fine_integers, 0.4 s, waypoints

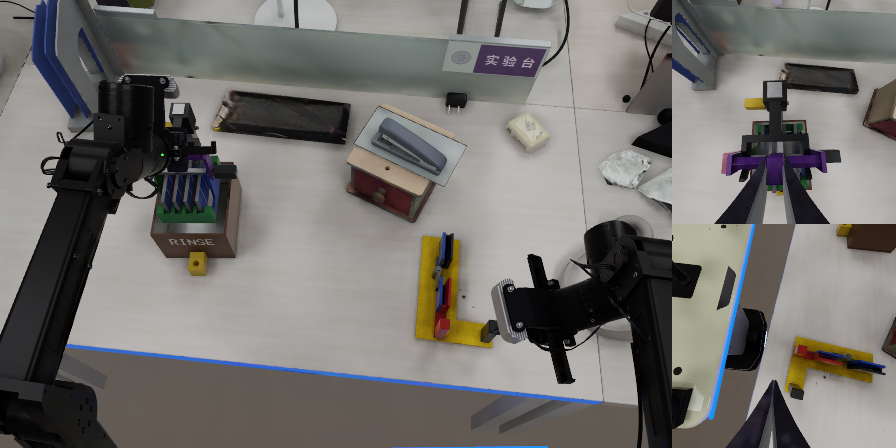R 215 -231 173, -4 63 -78, 100 6 0, 0. L 478 248 259, 65 -1 -76, -2 -100 -1, 14. Camera 1 0 953, 44 0 -90, -1 -100 -1
21510,-23067,17344,-17674,-18738,-6196,0,47802,24751,25944,29462,-346,10880,1400

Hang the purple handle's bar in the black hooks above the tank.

21492,-23038,17327,-17743,-18743,-6224,0,47989,24707,25841,29483,-277,10755,3172
